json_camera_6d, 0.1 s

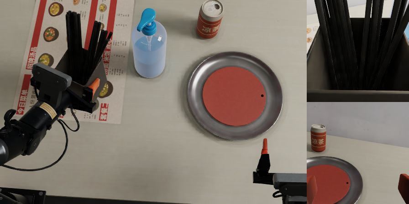R 291 92 759, 7 -88 47, 98 -2 -19, 100. L -181 -62 880, 39 -61 69, 90 41 -14, 85. Camera 941, 0 -33 -94
{"right": {"position": [0.291, 0.092, 0.759], "rotation": [-0.172, -0.476, -0.862, 0.982, -0.017, -0.186], "gripper": 0.100}, "left": {"position": [-0.181, -0.062, 0.880], "rotation": [0.198, -0.680, -0.706, 0.900, 0.411, -0.143], "gripper": 0.085}}

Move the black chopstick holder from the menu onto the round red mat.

{"right": {"position": [0.291, 0.092, 0.759], "rotation": [-0.172, -0.477, -0.862, 0.982, -0.017, -0.186], "gripper": 0.100}, "left": {"position": [-0.181, -0.062, 0.880], "rotation": [0.196, -0.681, -0.706, 0.901, 0.410, -0.145], "gripper": 0.069}}
